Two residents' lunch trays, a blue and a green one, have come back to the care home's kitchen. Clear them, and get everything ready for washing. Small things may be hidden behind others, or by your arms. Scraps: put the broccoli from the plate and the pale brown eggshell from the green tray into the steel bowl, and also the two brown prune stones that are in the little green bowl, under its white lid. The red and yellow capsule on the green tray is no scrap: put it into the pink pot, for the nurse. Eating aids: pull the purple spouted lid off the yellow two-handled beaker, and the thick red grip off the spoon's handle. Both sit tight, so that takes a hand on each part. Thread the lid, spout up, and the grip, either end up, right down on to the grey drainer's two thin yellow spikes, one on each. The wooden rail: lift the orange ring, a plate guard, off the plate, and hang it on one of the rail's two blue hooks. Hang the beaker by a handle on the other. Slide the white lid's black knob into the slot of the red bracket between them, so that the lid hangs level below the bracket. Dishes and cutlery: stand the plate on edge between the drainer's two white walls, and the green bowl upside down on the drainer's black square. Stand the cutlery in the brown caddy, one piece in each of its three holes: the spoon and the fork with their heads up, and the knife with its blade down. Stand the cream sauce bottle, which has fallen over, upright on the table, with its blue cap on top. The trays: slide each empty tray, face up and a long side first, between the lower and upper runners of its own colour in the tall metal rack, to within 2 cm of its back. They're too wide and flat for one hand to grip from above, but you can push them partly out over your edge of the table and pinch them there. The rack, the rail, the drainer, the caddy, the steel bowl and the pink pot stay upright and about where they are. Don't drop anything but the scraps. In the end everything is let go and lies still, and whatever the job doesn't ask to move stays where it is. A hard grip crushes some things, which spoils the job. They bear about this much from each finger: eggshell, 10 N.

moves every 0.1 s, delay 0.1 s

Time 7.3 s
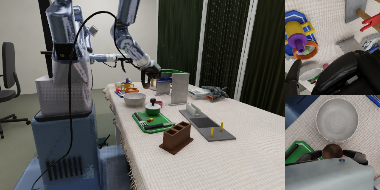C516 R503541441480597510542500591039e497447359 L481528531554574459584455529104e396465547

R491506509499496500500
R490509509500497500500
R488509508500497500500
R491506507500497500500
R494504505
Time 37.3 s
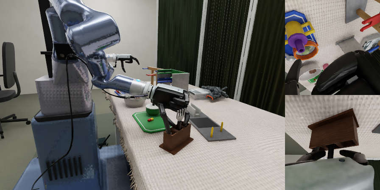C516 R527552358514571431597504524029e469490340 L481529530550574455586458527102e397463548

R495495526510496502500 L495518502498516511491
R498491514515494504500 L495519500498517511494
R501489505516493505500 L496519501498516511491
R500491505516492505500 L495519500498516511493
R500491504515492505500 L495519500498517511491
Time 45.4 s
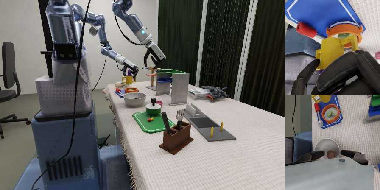C516 R510519453461583541592533521033e496429386 L479542509482569430598505480044e423445547

L514493470498490506490
L515494469498490506490
L514495468497490505490
L514496467497490506490
L514497466497490506490
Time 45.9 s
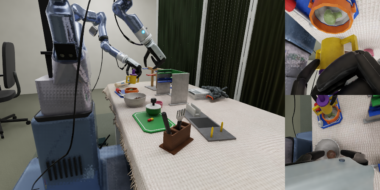C516 R510519453461583541592533521033e496429386 L486539494488567427599514496044e428443545

L515496467497490505490
L514498468497489505490
L515498467498489505490
L514498468498491505490
L514497468498491505490
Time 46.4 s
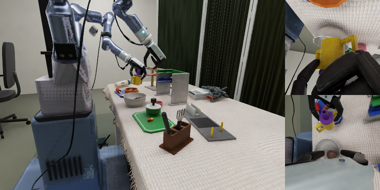C516 R510519453461583541592533521033e496429386 L494537476496563423596524515044e446446534

L514497468499490505490
L512497470499492505490
L507499482499495503490
L508499487500495502490
L508499486500495502490
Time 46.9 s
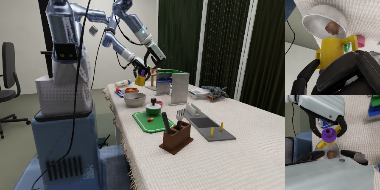C516 R510519453461583541592533521033e496429386 L499536464501562422592530526044e458447522

L508497484500496501490
L506499489500497502490
L505499491500498501490
L504499492500498501490
L504499492500498501490
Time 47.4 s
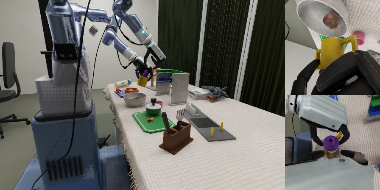C516 R510519453461583541592533521033e496429386 L501536459503562422590533529044e461447516

L505498494500498500490
L504499494499498501490
L504499494499498501490
L503499496
L501500498
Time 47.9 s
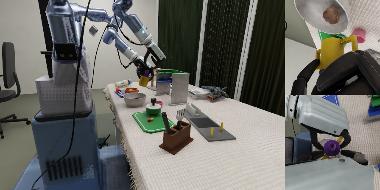C516 R510519453461583541592533521033e496430386 L502535456504561421588535532044e463446513

hold
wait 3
R497504502
R495509504500501501500
R495511504
R497509503
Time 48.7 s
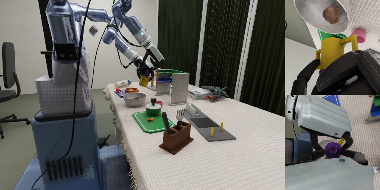C516 R507523455461582541592534520034e496432388 L502535456505562421588534532044e463447513

R498507502
R500503501
R499503501
R498505502500500500500
R497507502
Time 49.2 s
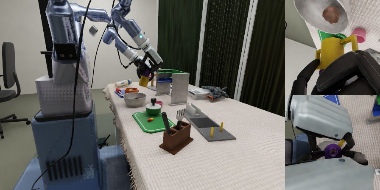C516 R506525456460582541592534520034e496434390 L502535456505562421588534532044e463447513

R499506502
R500503501499500500464
R501500500499500500464
R500500500500500500488
R500500500500500500488
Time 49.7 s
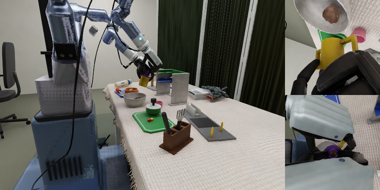C516 R506526457460582541592535519017e496434392 L502535456505561421588534532044e463447513

R500500500500500500488
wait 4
R502494501
R504487502
R506483503
R506483504
R503490503
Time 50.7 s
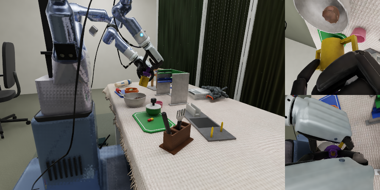C516 R508521457460582540592535519017e496432391 L503535456505561421588534532044e463447513

R500496502
hold
hold
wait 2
R505497487 L500500510506499501490
R511495473 L499501520511498502490
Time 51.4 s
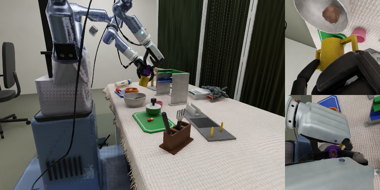C516 R508519456460582541592535520017e496430387 L502536458504564423588534533044e463446512

R515495466500500498490 L501499523511497502490
R516500469501501496490 L500500523511497503490
R518506471502502494490 L500500523512497502490
R520508471502501494490 L499500523512497502490
R521508470501501493490 L498500526512497502490
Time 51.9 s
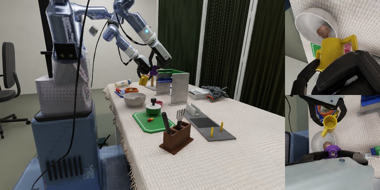C516 R517520440467583544594528519017e496430373 L502536470504580440585529544044e465441508

R521509471502502493490 L498500528512497501490
R520509471502502493490 L498500530512498500490
R521509471502502493490 L497501531512498500490
R521509471501501493490 L496501533512498500490
R519510471501501493490 L496501533512498499490
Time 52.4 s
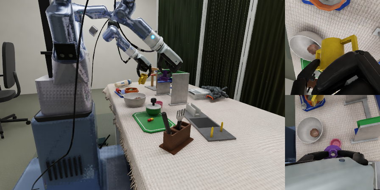C516 R528524425479585548598515516017e495436358 L501536486506591458582519554044e466440506

R519510472502501493490 L495500534512499499490
R518511473502501494490 L494501534512499499490
R519512473502501494490 L495501534512499498490
R511507484501500497490 L497501519507500499490
R510508483501500497490 L497501520507500499490
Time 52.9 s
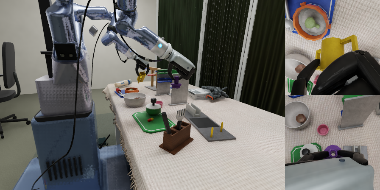C516 R537529412489585551599505514017e491443346 L498536502509597477581506558044e466444506

R516510478502499495490 L497501528509500498490
R519515470501500495490 L495501536511498497490
R510508484501500497490 L498500520507499498490
R509509484501499497490 L497500520507500498490
R514512478502499497490 L497500528510500497490
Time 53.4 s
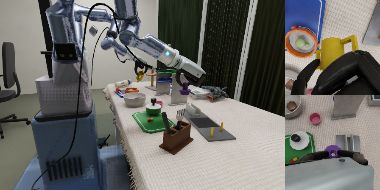C516 R545534401495583555599497514017e484449336 L496537518513599495580492559044e465450507

R518515470501499496490 L495501536512499497490
R515514472501498497490 L497501532511499496490
R513514470501498499490 L497501531511499495490
R513513470500497499490 L497501529511499495490
R511513469499496501490 L498501527512499495490
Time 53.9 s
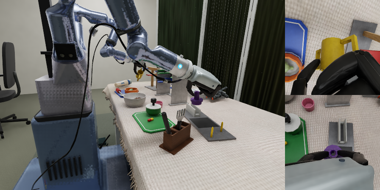C516 R553540385496582558598493516017e477456329 L495537535521596516577474558044e464459507

R509512468499496503490 L499501524511499495490
R508512466499496503490 L499502522510499495490e497522493
R506513468498496503490 L500501519510499494490e497522490
R504513470496495502490 L500501514509499495490
R504510476496495501490 L500501510506499495490
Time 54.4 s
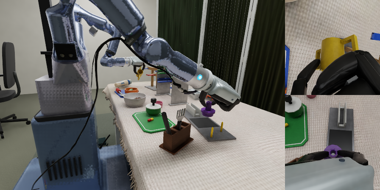C516 R557545371489579560598499519017e472460326 L495537544529590532573458554044e462469506

R502508481495495501490 L500501508505499496490
R502505485497496501490 L500501506504499497490
R502503490498498501490 L500501504503500498490
R500502496 L500500505504500498490e499509491
L501500506505500497490e498511490
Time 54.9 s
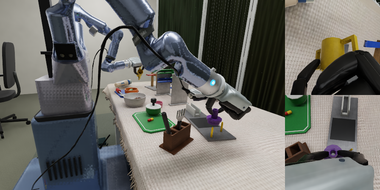C516 R558547365485581556597501524017e477458329 L495537548534586539570450551044e460476504

L501501506505499497490
L500502507504499497490
L500502507504499497490
L500502506504500497490
L500501504503500498490
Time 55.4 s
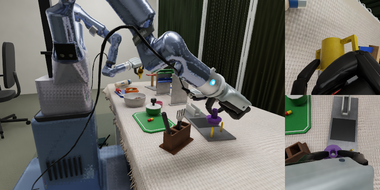C516 R558547365485581556597501524017e477458329 L495538552538580547565441547044e458481502

hold
hold
hold
hold
R500502499
R500504499500499499490
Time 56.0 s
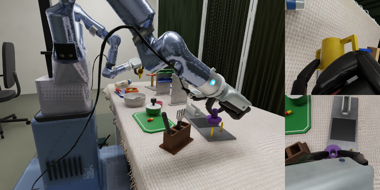C516 R558547365485582556597501524017e477458329 L495538552538579548565440547044e457482502

R499506500
R499506502
R500506501
R500507502
R500506502
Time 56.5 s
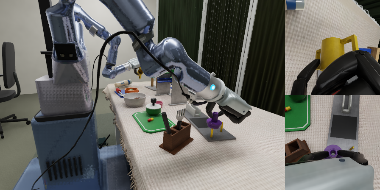C516 R558550364486582556597500524017e477461330 L495538552538579548565440547044e457482502

R499507502
R498509502
R500506503
R500502503
R500500503
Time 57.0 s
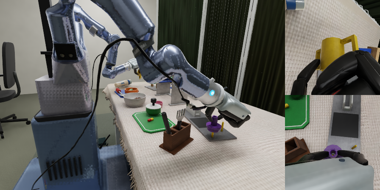C516 R558553364485582556597501524017e478463331 L495538552538579548565440547044e457482502

R500500503
R500500502
R500500502
R500500502
R500500502
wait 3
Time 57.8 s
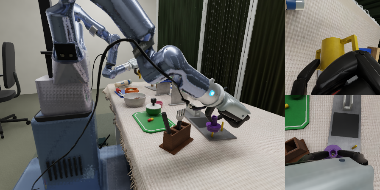C516 R558553364485582556597501525017e478464331 L495538552538579548565440547044e457482502

hold
R500505501
R500509500
R499510500
R500506499
R500505499
R500506499
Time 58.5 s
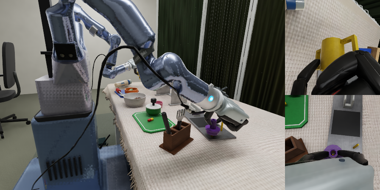C516 R558557365485581556597500525017e478467333 L495538552538579548565440547044e457482502

R500507499
R500507499
R500506499
R500503499
hold
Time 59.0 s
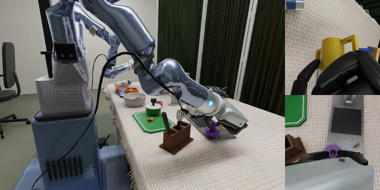C516 R558559365485581556597500525017e479469334 L495538552538579548565440547044e457482502

R499501499
R499501498
R499501498
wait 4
R500501499500500500525
R500501499500500500525
R500501499500500500514
R501499501501500500505
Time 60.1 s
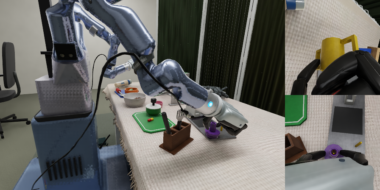C516 R558560364485582556597501525031e479469334 L495538552538579548565440547044e457482502

hold
hold
hold
R501489497
R502479493
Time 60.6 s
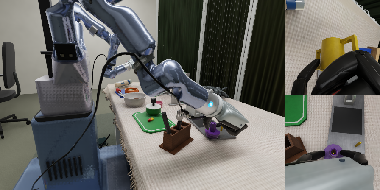C516 R558558365484581556597501526031e479467333 L495538552538579548565440547044e457482502

R504472490
R502471491
R501465494
R500461496
R501476499
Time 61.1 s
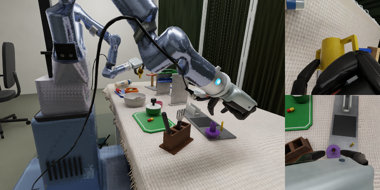C516 R558541361485581556597501525031e478455330 L495538552538579548565440547044e457482502

R501493500
hold
hold
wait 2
L507501501499499498490
L514501502499499495490
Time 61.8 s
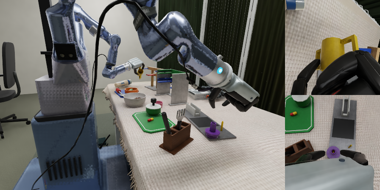C516 R559539361485581556597500525032e478451329 L496538552539579548564440547044e457483502

L516501504499499497490
L513501505
L509500504
L508500503
L508500503
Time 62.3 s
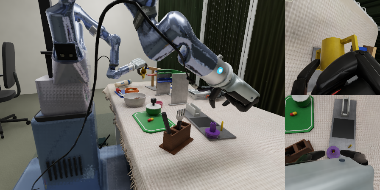C516 R559539361485581557597501525032e478450329 L502538554540578547562439548044e457483501

L508500503
L507500503
L504502503e496504505
L502505503e494507506
L501506502
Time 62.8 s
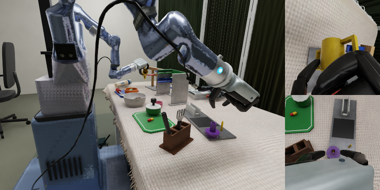C516 R559539361485581557597501525032e478450329 L505539556540578547562438548044e456484502

L501505500
L500504500
L500504499
L500504499
L500503499
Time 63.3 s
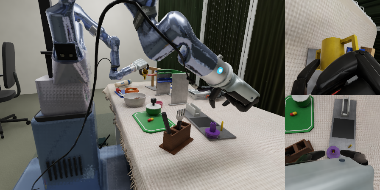C516 R559539361485581557597501525032e478450329 L505540557541578548562438548044e455485503

L500503499
L500503499
L500503499
L500503499
L500503499
L500503499
L500503499
L500503499
L500503499
L500503499499501500520
L500503499499501500520
L500502498499500500509
L499495501
L500495502
